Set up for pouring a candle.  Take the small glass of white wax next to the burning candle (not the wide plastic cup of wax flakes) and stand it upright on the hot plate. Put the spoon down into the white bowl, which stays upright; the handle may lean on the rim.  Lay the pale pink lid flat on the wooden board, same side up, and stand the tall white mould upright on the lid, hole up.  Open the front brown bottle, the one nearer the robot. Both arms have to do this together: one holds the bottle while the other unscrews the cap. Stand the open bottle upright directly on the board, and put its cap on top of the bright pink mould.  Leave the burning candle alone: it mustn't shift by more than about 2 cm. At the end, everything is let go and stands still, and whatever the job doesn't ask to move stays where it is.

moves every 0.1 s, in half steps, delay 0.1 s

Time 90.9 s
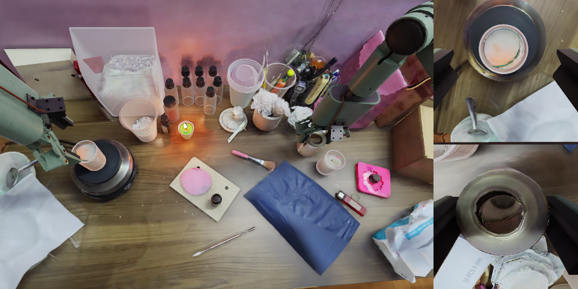C565 R572646326500600499400500502057e622582273 L435612303513599505540500408069e355540269

R500474500
R498476500
R494476500e488500501
R490476497e484502501
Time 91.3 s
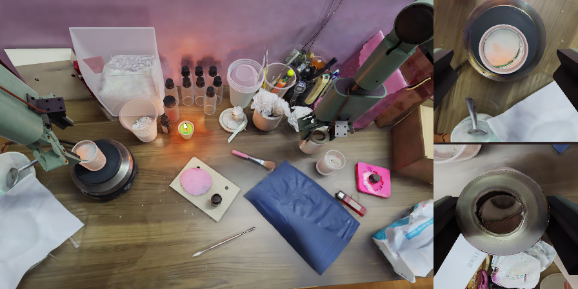C565 R572640326500600499400500502057e622581274 L435612303513599505540500408069e355540269

R486478495
R486478495
R486478495
R486478495
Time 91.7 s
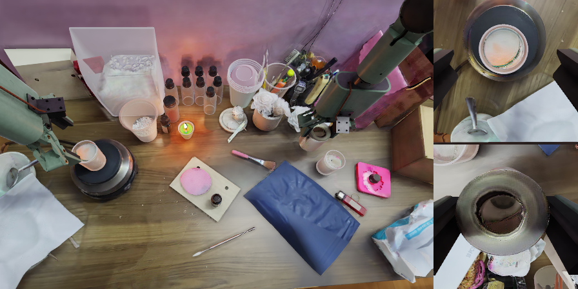C565 R569636325500600499400501502057e619580275 L435612303513599505540500408069e355540269

R486478495
R486478495e480504499
R486480495e478504499
R488484495
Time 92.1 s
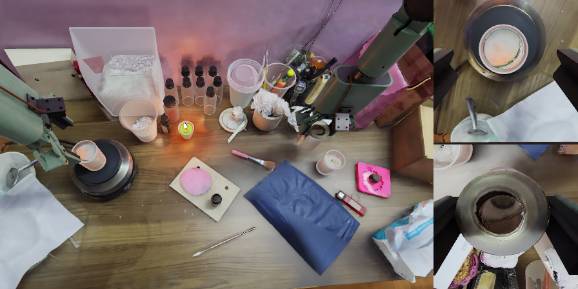C565 R566631324500600499400500502057e616579276 L435612303513599505540500408069e355540269

R492488496
R496494498
hold
hold
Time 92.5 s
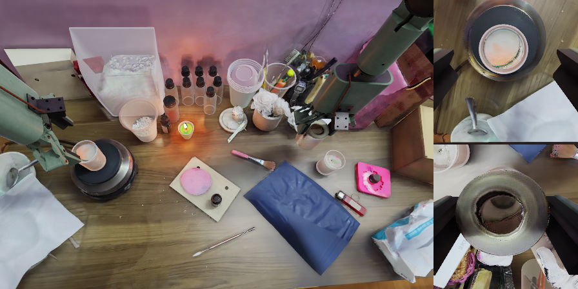C565 R565629323500600498400500502057e613579276 L435612303513599505540500408069e355540269

hold
R482502499e486502499
R436510499502504502500e448508497
R378520492502508504500e402512493
R331526475500510506500e363512483
R306526456498508504500e337508470
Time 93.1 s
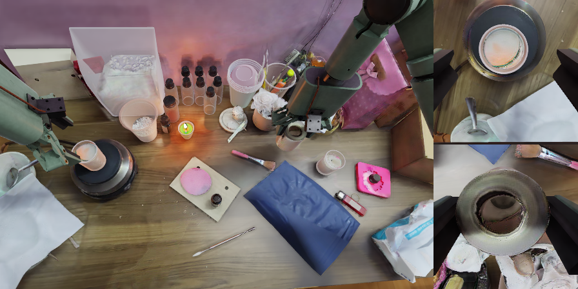C565 R548632322499600499400499507057e599581275 L435612303513599505540500408069e355540269

R297526432498506500500e328500453
R306524414500504498500e339494440
R332518409500502498500e361490435
R378512422500500496500e399488445
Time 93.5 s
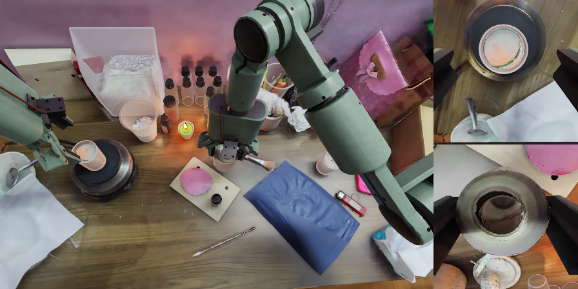C565 R508638307499600498401499512057e568581266 L435612303513599505540500408069e355540269

R425506446e438490463
R471502478e477498485
R496500498
hold
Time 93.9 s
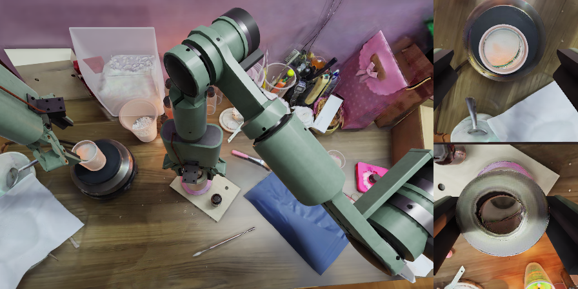C565 R494639298500600498401500512057e554579259 L435612303513599505540500408069e355540269

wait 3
R500504500
R500510500
R500518500
R500522500
R500520500
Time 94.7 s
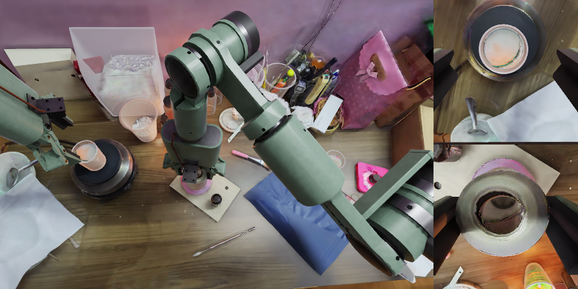C565 R494641299500600499401500512057e555580259 L435612303513599505540500408069e355540269

R500518500
R500512500
R500506500
R500504500500500500518
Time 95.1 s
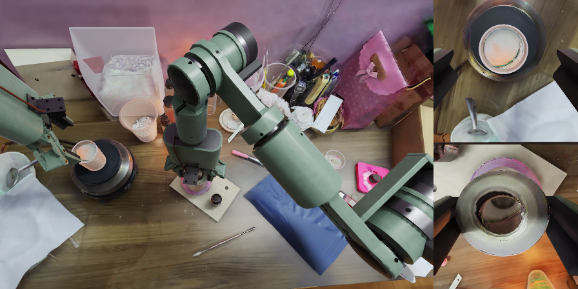C565 R494644299500600499401500513057e555581258 L435612303513599505540500408069e355540269

R500502500500500500518
R500500500500500500515
R500500500500500500505
hold
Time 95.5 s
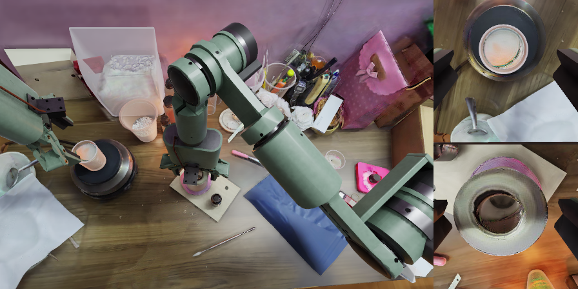C565 R494644299500600499401500513073e555581258 L435612303513599505540500408069e355540269

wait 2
R500492500
R500486500
R500480498
R500474498
R500472500e505488514
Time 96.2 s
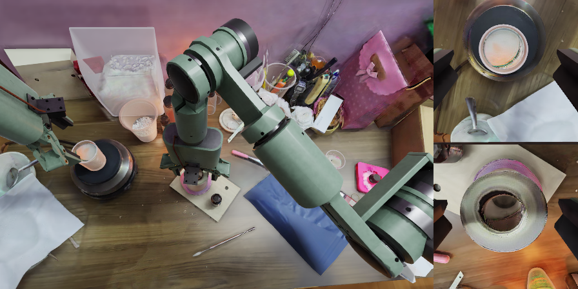C565 R494642298500600499401501512073e555580259 L435612303513599505540500408069e355540269

R500472502e505488516
R500472502
R498472500
R500472500
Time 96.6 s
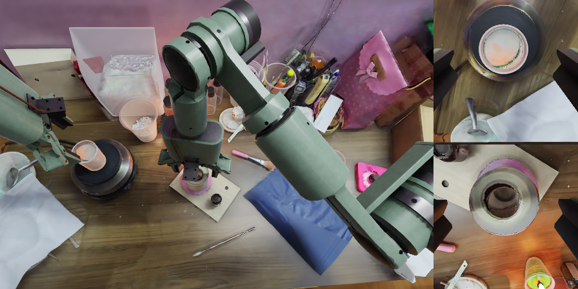C565 R494636299501600499401501512073e555577261 L435612303513599505540500408069e355540269

R500472500
R500478500
R500482500
R500490500
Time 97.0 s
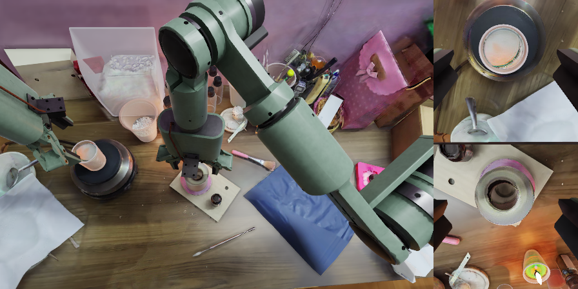C565 R495631299501600499401501512073e554576262 L435612303513599505540500408069e355540269

R498496500
hold
hold
hold
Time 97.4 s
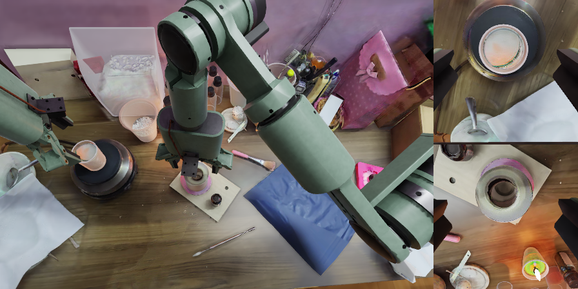C565 R494630299500600499401501512073e554575262 L435612303513599505540500408069e355540269

hold
hold
hold
hold
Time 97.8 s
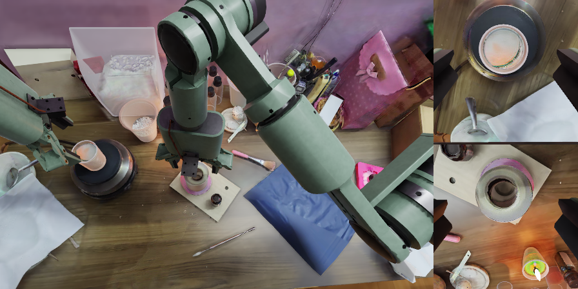C565 R494630299500600499401501512073e554575262 L435612303513599505540500408069e355540269

hold
hold
hold
hold
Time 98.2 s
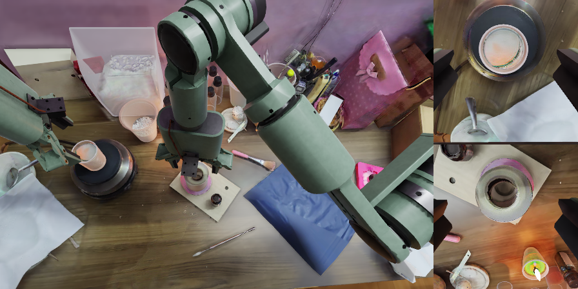C565 R494630299500600499401501512073e554575262 L435612303513599505540500408069e355540269

hold
hold
hold
hold
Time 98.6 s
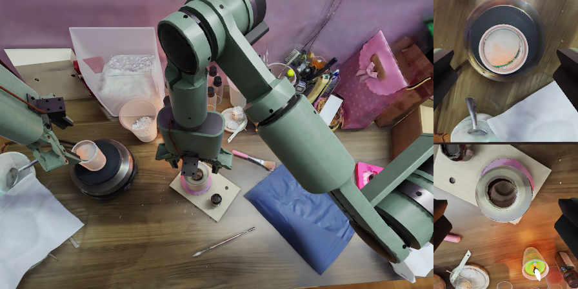C565 R494630299500600499401501512073e554575262 L435612303513599505540500408069e355540269

done
